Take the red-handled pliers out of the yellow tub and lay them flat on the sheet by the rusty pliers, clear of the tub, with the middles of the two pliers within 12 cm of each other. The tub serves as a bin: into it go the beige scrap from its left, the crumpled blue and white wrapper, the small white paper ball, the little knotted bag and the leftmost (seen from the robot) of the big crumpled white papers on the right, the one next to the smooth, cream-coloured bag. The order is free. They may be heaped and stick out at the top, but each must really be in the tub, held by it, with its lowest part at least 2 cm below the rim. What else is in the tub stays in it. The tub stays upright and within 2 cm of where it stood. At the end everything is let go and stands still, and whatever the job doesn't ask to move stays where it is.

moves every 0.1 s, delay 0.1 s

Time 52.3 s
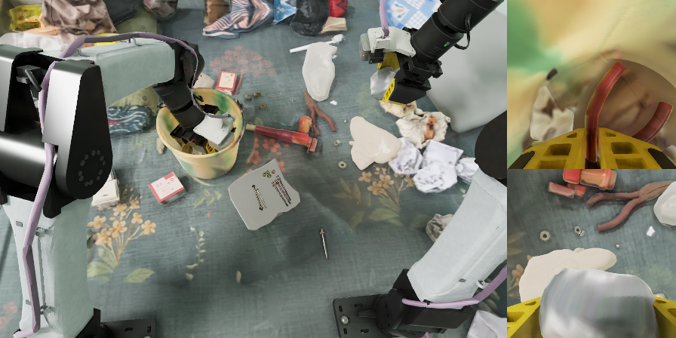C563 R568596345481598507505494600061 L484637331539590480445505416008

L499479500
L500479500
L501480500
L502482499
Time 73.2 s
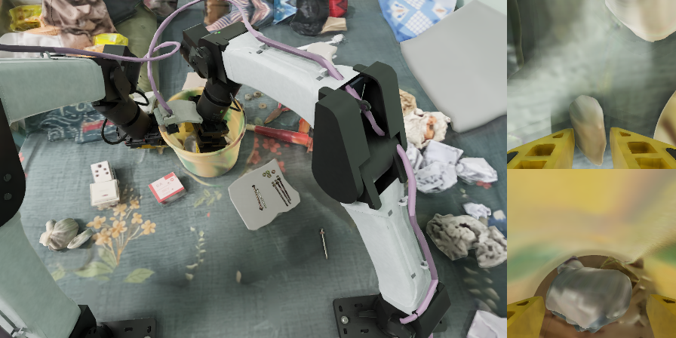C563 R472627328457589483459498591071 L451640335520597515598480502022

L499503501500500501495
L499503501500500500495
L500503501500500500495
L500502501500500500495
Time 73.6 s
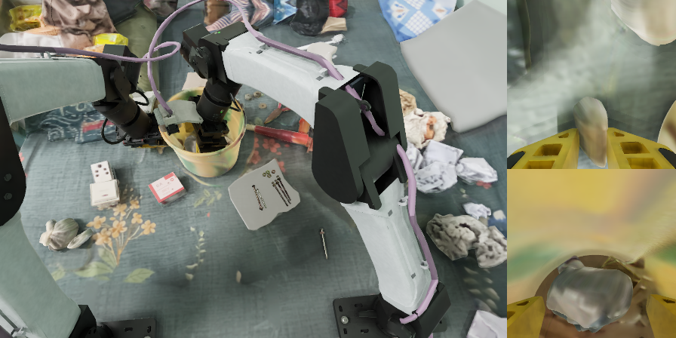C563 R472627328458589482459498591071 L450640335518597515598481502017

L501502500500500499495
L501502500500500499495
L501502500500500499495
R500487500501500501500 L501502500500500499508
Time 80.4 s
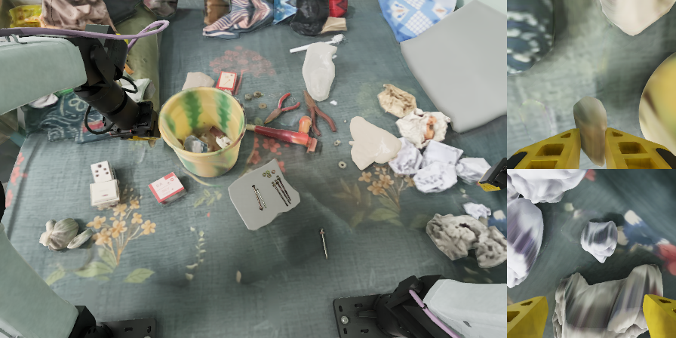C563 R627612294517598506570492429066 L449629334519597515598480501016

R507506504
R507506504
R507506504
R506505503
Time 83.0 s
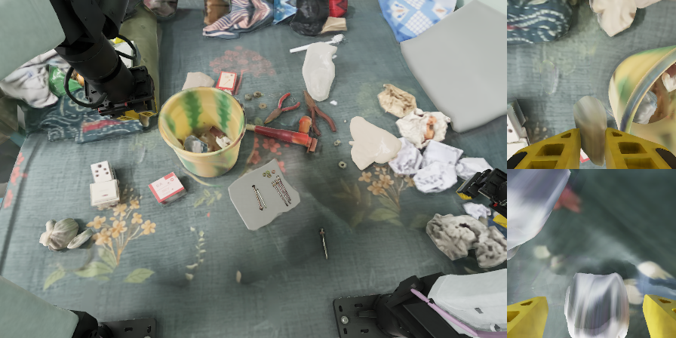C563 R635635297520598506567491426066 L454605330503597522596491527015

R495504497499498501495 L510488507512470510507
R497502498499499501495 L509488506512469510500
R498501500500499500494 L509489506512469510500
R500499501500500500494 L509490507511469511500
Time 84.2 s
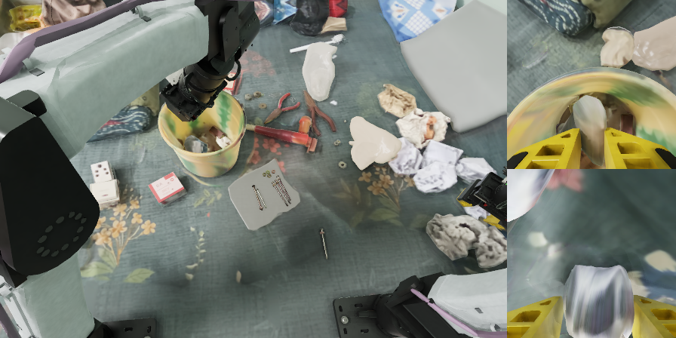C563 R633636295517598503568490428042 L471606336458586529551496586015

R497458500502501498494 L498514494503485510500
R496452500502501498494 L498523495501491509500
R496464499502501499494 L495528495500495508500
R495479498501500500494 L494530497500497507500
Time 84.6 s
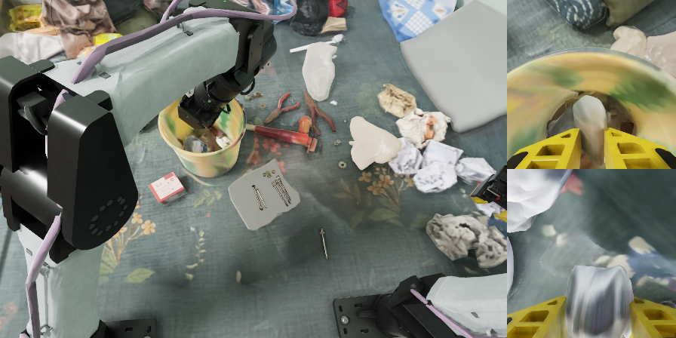C563 R633625296520598505568490427035 L472613335450583524541498591015

R494490498500500501494 L495527499500498506500
R496492500500501500495 L497521501502499505500
R498492501501501499507 L497516502502500504500
R499492502 L497513501502500504500
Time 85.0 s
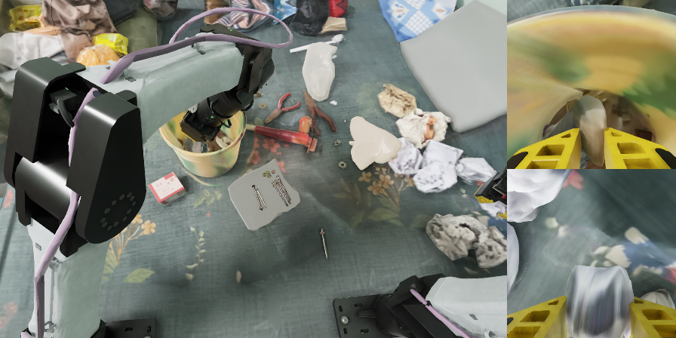C563 R632624295518598504568490428035 L472621334449583522540500592015

R500492503 L497511501501500504500
R501493503 L497507500501500505500
R501495502 L496507499500500505500
R502497501 L495507498500500505500
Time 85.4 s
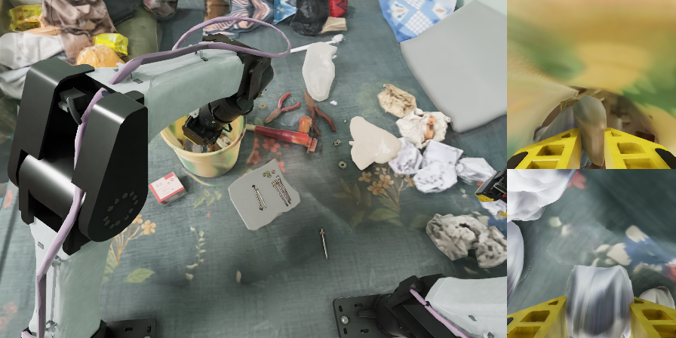C563 R631623295519598505568491427035 L472624335449583523540499592015

L495508498500500505500
L495509498500501505500
L495507498500501505500
L495504498500500505500
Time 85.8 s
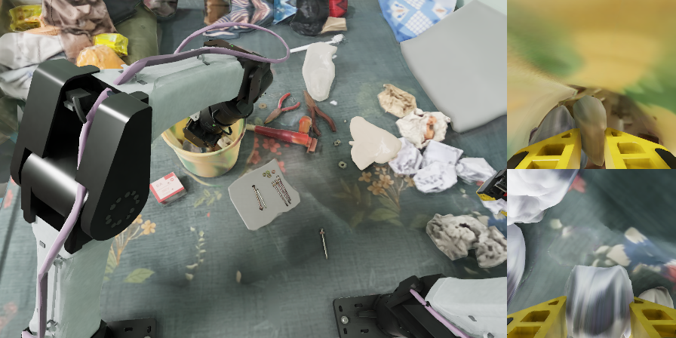C563 R631622295519598505568491427035 L472627335449583523540499592015

L496501499500501505500
L495500498500500505500
L495500498500500505500
L495499498500501505500
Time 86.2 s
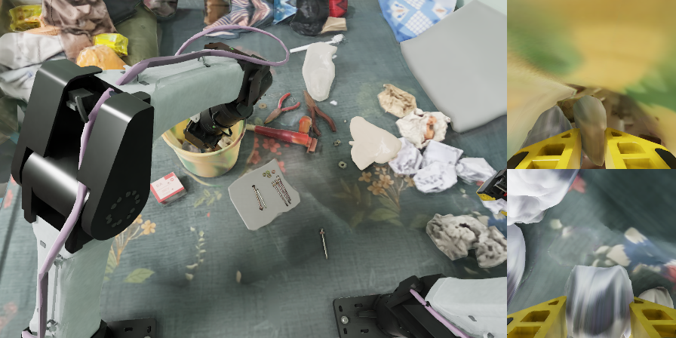C563 R631622295519598505568491427035 L472628335449583523540499592015

L496500498500501505500
L497500497499500504500
L498500498
L498499498
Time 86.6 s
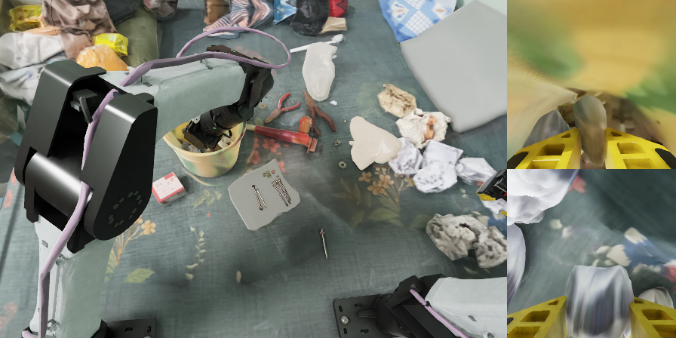C563 R631622295519598505568491427035 L472628335446581524540499592015

L498498499
L499497499
L500497500
L500497501
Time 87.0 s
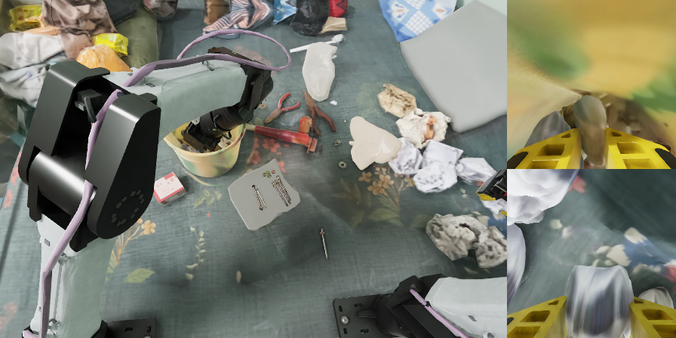C563 R631622295519598505568491427035 L471628334445580523540501592015

L501497501
L501498501
L501499501
hold
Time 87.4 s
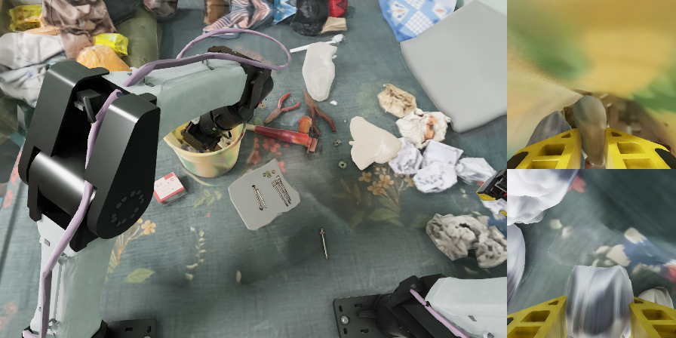C563 R631622295519598505568491427035 L471628334445580523540502592015

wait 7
L501499501501500499517
L501499501501500499517
L501499501501500499511
hold
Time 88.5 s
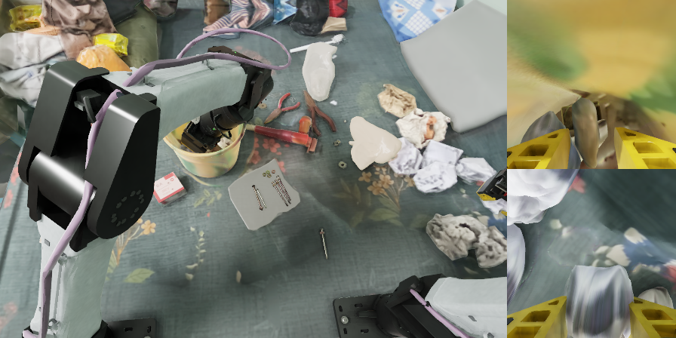C563 R631622295519598505568491427035 L471628335445580523540501592030

R499500500500500500506
hold
R497486499 L500485500
R494471498 L500471500502500499500
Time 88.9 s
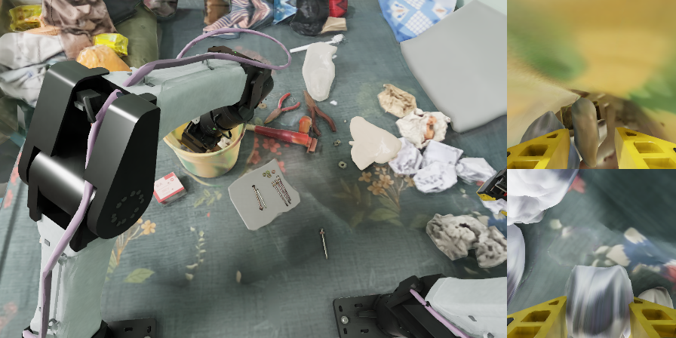C563 R631622295519598505568491427035 L471628335445580523540501592031

R489450496 L500448500503500498500
R483438494 L499431498503500497500
R470447495498497503500 L497429493503500498500
R459462496497495505500 L494437487501501499500
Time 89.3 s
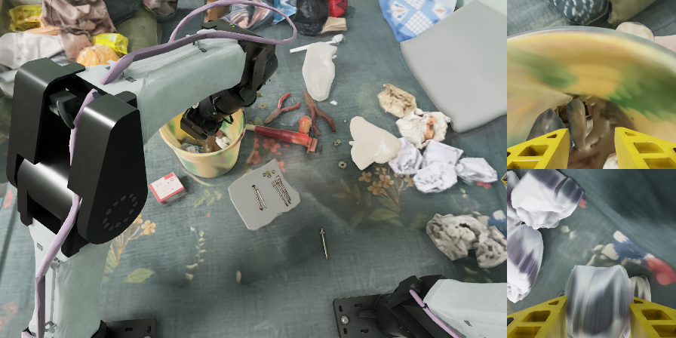C563 R631602297525596510568490427034 L473611338449581529540492591031

R450484498496493506500 L490460479495505497514
R449496502497492506500 L489477476491510494514
R451501505499492504500 L490489473489515490507
R453506507499493503500 L491496473488518487500
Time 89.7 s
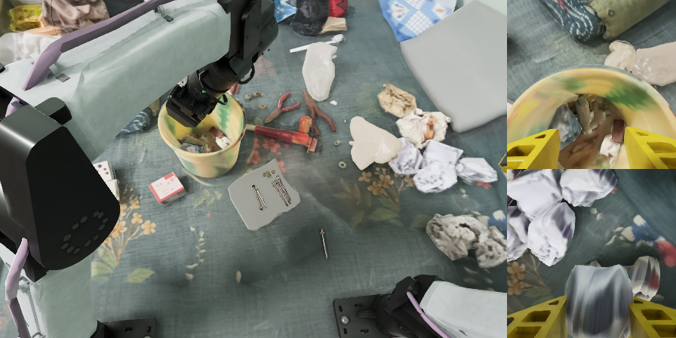C563 R616595300522597513576492435034 L471600331455585529544493589044

R454509507499493503500 L493500477489520484500
R456510508499494503500 L497502479490522482500
R457509508500494502500 L499504479490523482500
R458508509500494502500 L501504479491524481500
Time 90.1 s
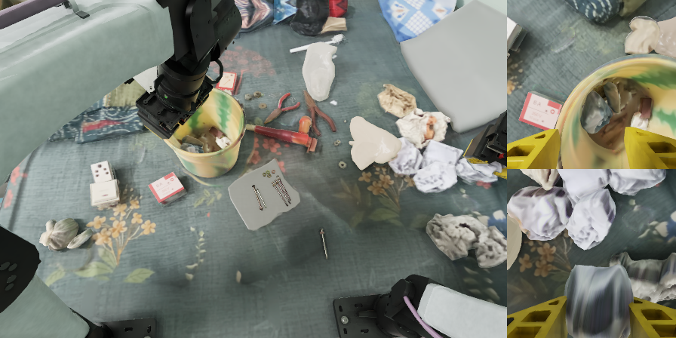C563 R601595304519597518583494444034 L466600323473593524557495582044

R458508509500494501500 L503509482492522483500
R460508510500494501500 L503514484493520484500
R460508510500495501500 L505523491496515489500
R461508511501495500500 L506531497498511492500
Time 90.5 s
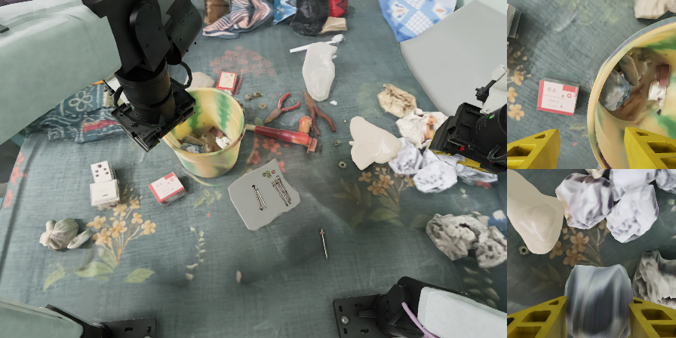C563 R587594308516596522589496454034 L464603316490598519568493573044

R461507512502495500500 L507528502501507495500
R462507513502495499500 L507523506503505496500
R462507513502495499500 L505511508504503497500
R462508515502495499500 L504505508503502497500
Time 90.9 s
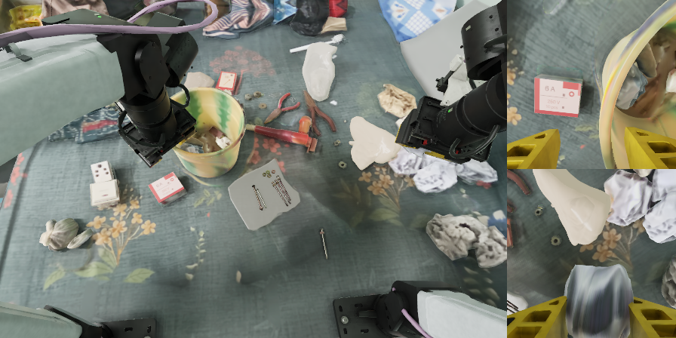C563 R573594312514595527593497463034 L465611315493598517571492570044

R462508517502495499500 L503501506503502498495
R462506519502495499500 L502501504502502498495
R462503521503494499500 L501501503501502499491
R461501522504494499500 L501501502501502499491
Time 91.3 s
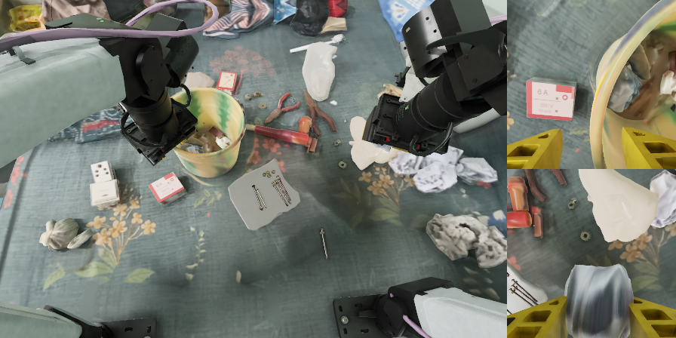C563 R559595316511595529596497473034 L466611316495598519571490570037

R461502521504494499500 L501501501500502499491
R460503521504493499500 L500502500500501499491
R460503521504493499500 L500501500500501500491
R459504521504493499500 L499501500500500500491
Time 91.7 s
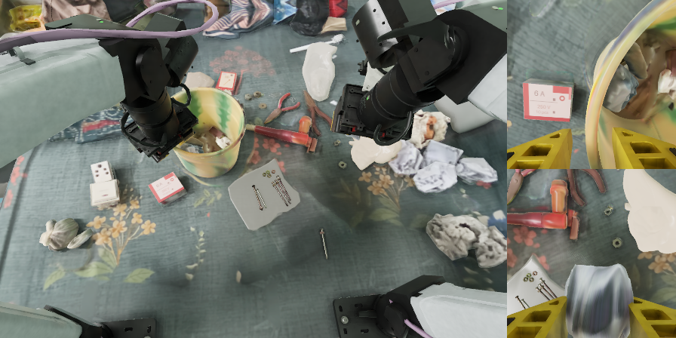C563 R546594321508594533598497482034 L466612316496598519572490568024

R460504521504494499500 L498496500500500500491
R462504520504494499500 L497492499500500500491
R475504515503496499500 L493492497500500500492
R488504510 L490493496500500500493
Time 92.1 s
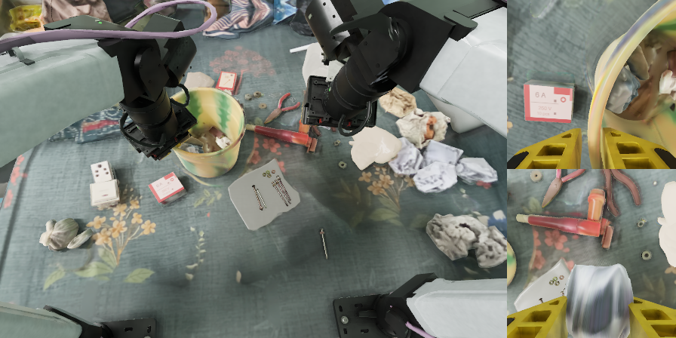C563 R534594326505593537600498491034 L466612316496598519572490568011

R496505507 L490497495500500500495
R498505506 L491503494
R498505505 L495505495
R498505505 L496504496
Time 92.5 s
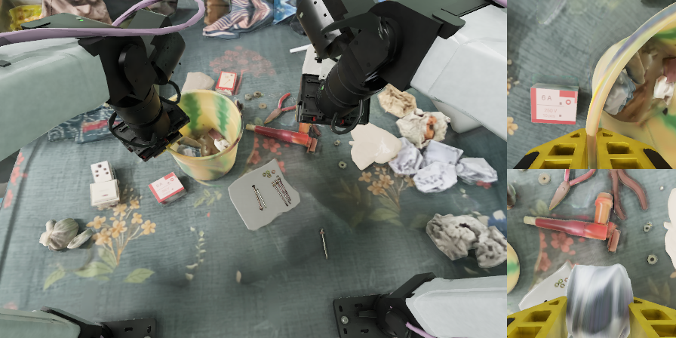C563 R534594326505592538600498491034 L463610316497598521572487568004

R498505505 L497504496498500501529
R498504503 L497504497498499501529
R498502501 L498503497498499501517
R499500500 L499502498
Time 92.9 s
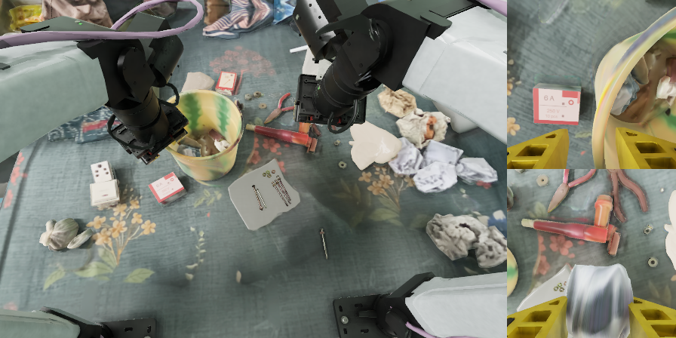C563 R533596327506592538600497491034 L463611316497598521572488568032

L499502498
L499501499
L499501499
L499501499
L499491499
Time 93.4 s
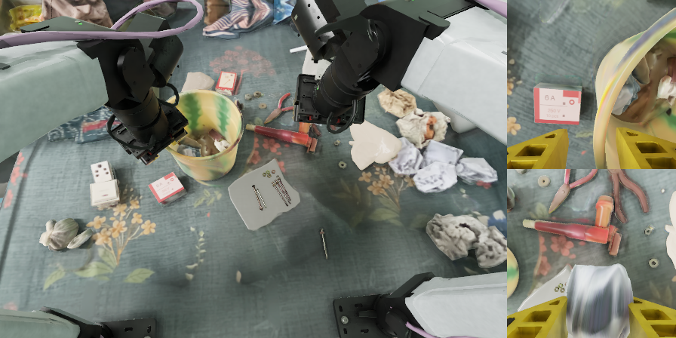C563 R533595327506592538600497491034 L463611315497598520572488568032

L499480500
L495470498500498501540
L491464497500496502540
L480473489497491503534
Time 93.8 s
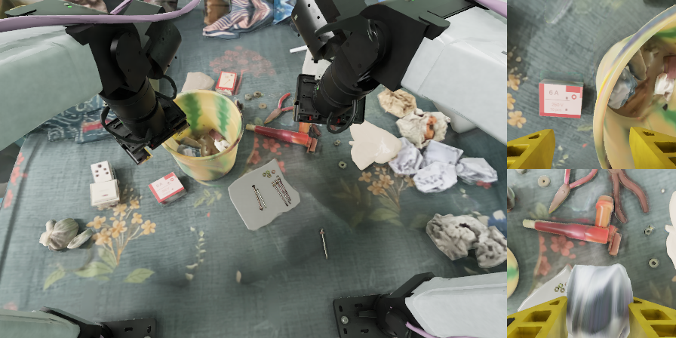C563 R533595327506592538600497491034 L462605315496598519572489569071

L474480484496488504514
L473486482496488504508
L482487487498491503500
R500500499500500500506 L486488490500493503500
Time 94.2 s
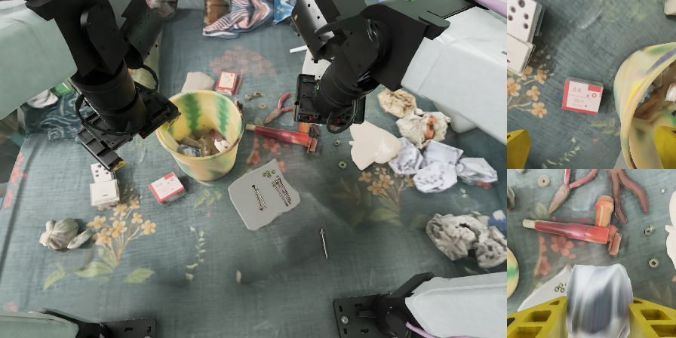C563 R533595327506592538600497491034 L455602311491599513565496576085

L487488492500493502500
L487488493501493502500
L487488494501494502500
L489489495501495502500
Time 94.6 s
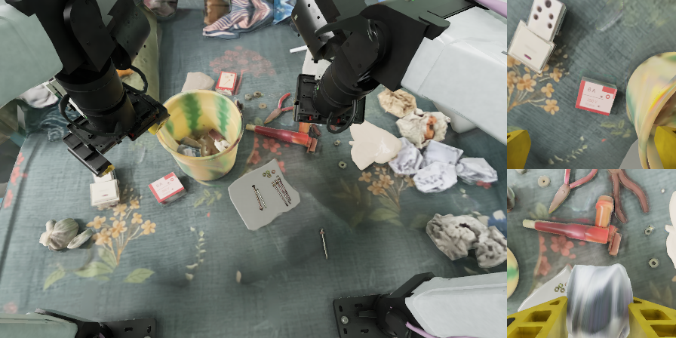C563 R533595327506592538600497491033 L452601308489599510561499580085

L490489495501495502500
L490489495502495502500
L490489495502495502500
L493489497502496502500
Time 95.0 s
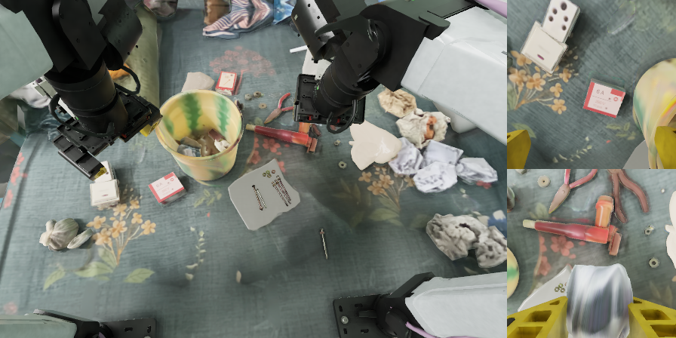C563 R533595327506592538600497491033 L449600307487599508558500582085

L495491498502497502500
L497493500502498501500
L497493501503498501500
L498493501503499501500
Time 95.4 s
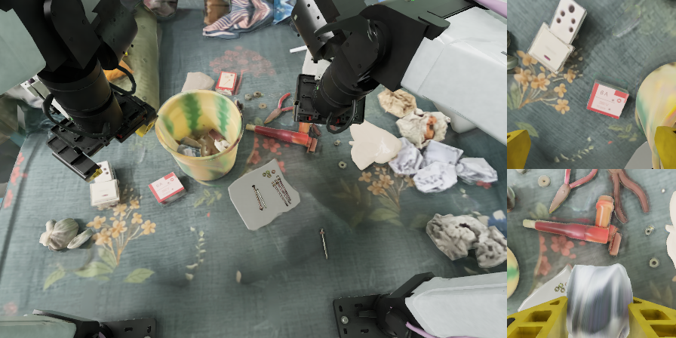C563 R533595327506592538600497491033 L449599306486599508556501583085

L498493501
L498493501
L499494501
L499496501
hold
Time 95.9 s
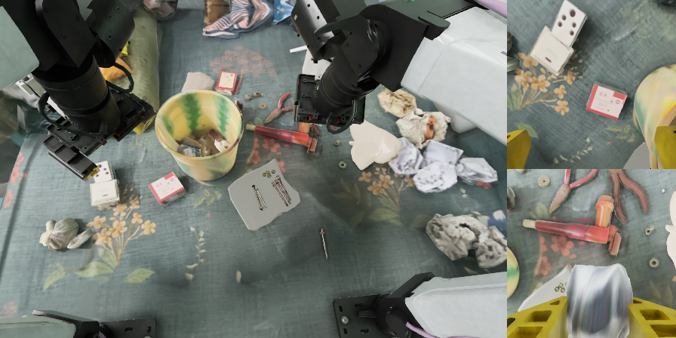C563 R533595327506592538600497491033 L448598306486598510556500583085

hold
hold
R489500502501499499500 L493505494500496500500
R478500505501497500500 L485510488500492500500
R466500509502496500500 L477516481500488500500
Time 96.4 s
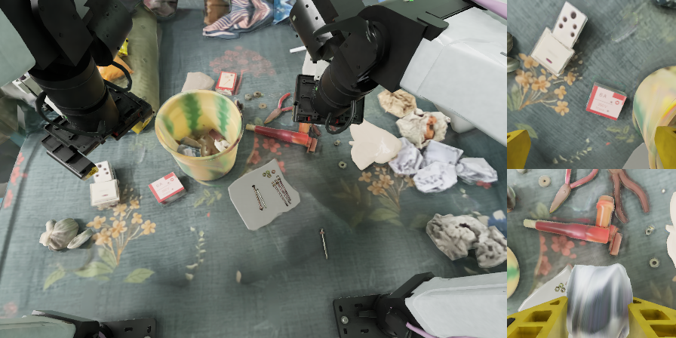C563 R531595326506592539600497492033 L446598305485598510553499585085

R460501514503496500500 L474521478499486501500
R458502516503496500500 L474523480500486501500
R458502516503496500500 L475524482501486501500
R458501517504496501500 L475523483501486501500
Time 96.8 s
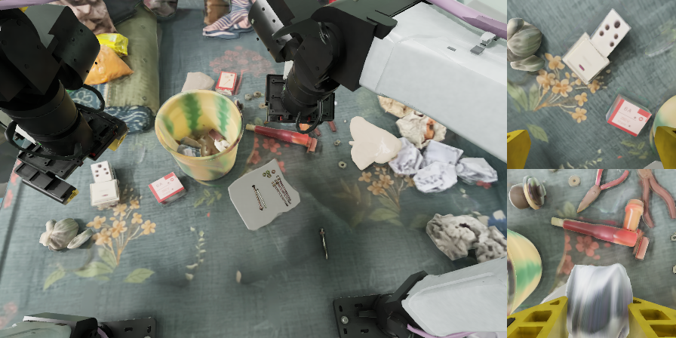C563 R518596329504591541600496499033 L437603297483598506539501592085

R458501517504496501500 L474523483502485501500
R458502517504496501500 L474523483502485501500
R457502517504496500500 L474524482501486501500
R456503517504496500500 L474523482501486501500
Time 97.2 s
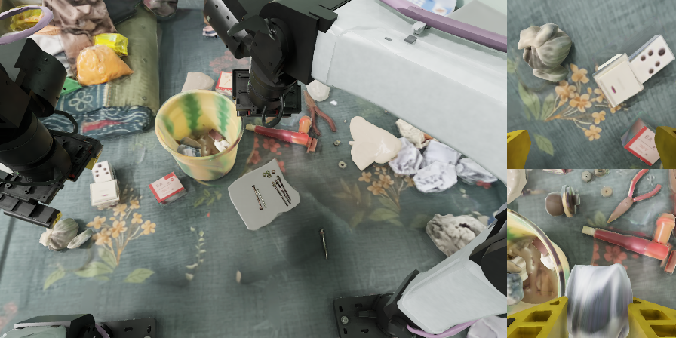C563 R505595332500590544600497505033 L428608290481598504523501597085

R456503516504496500500 L474523482501487501500
R458504515504495500500 L474524482501487501500
R459505514503495499500 L474523482501487502500
R460509514503495499500 L483518490501492501500
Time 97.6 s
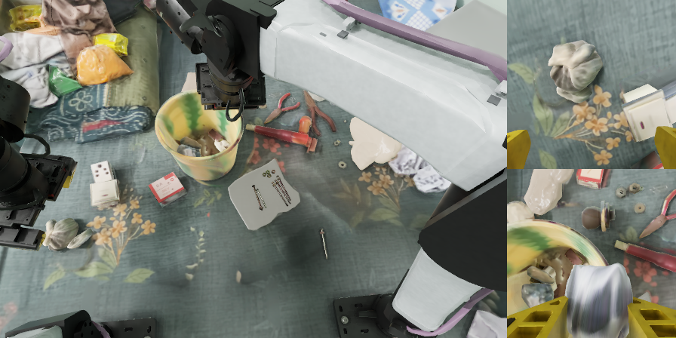C563 R492595336497588548599498510033 L420613283480598501507500600085

R460514514503494498500 L492512497
R469527510502496498500 L498508502
R475536509501497498500 L500507501
R485543508 L501507500
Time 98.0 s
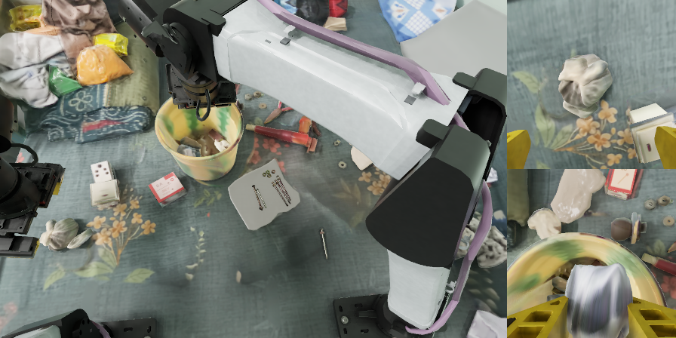C563 R480599338494586550599498515033 L417616282479598501501499600085

R491549508 L501506499
R494552507 L501504500
R493546508 L501503500
R492538509
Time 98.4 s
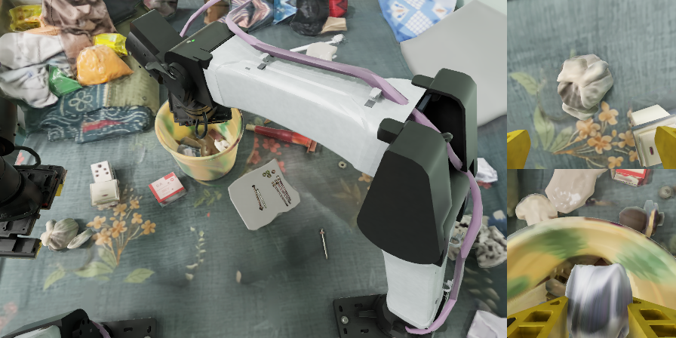C563 R480610338496587549599496515033 L417617282479598501502499600085

R493532508
R494528507
R495526506
R496525506
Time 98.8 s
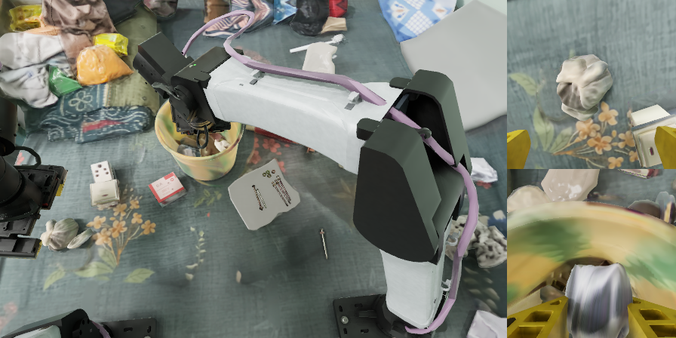C563 R479617339494586550599498515033 L417617282479598502502499600085

R497524505
R498524504
R499524503
R498525503
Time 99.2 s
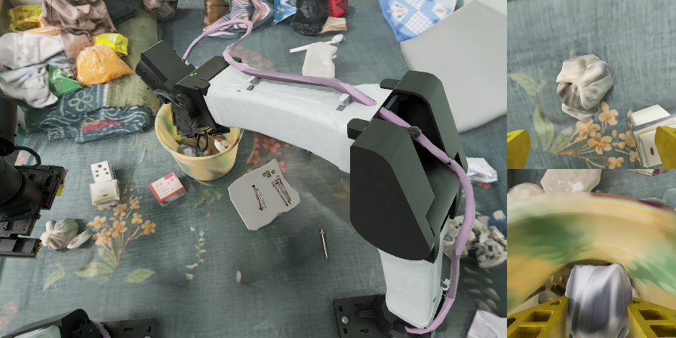C563 R478620339493586551599499515033 L417617282479598502502499600085

R499522503
R499519503
R499517503
R499516503500499497506
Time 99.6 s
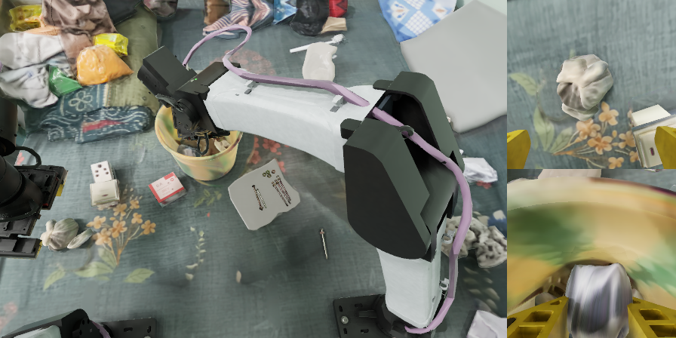C563 R478622339493586551599499515032 L417617282479598501502499600085

R500516503
R500514502
R500508501
hold
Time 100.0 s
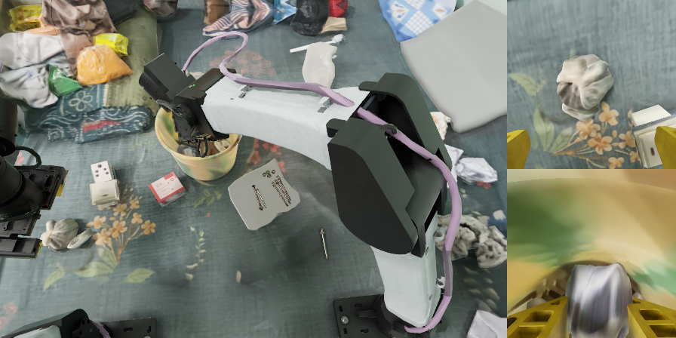C563 R478626340495586551599496515032 L417617282479598501502499600085

hold
hold
hold
hold
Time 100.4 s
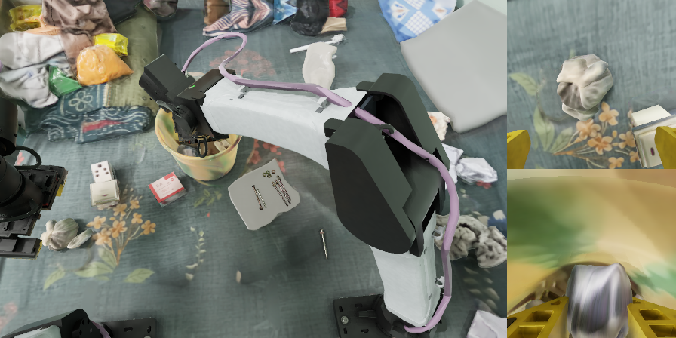C563 R478626340495586551599496516032 L417617282479598501502499600085

R500499499499500500514
R500499499499500500514
R500499499499500501509
hold
